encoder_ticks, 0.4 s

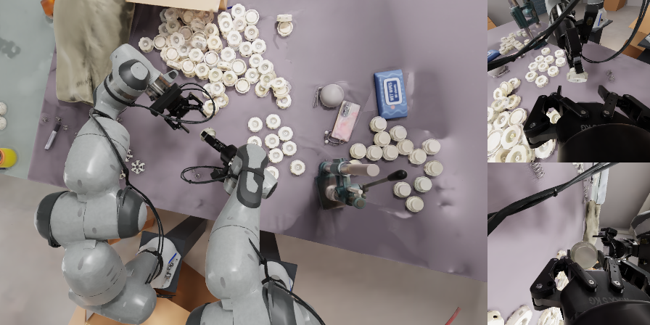R joints 41 25 -16 -130 131 129 -64, 539 116 120, 42 81 -40, 16 36 92, 64. L joints -7 46 20 -82 -48 79 -20, 576 161 140, -45 -67 -59, -76 64 -14, 88. Camera 469 -99 1025, 0 6 -100, 19 -98 -6
2518,2333,1863,573,3542,3512,1318,64,1972,2570,2270,1115,1499,2952,1819,88

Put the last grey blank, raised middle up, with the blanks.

2517,2328,1862,565,3537,3507,1315,24,1974,2579,2271,1130,1502,2946,1817,87
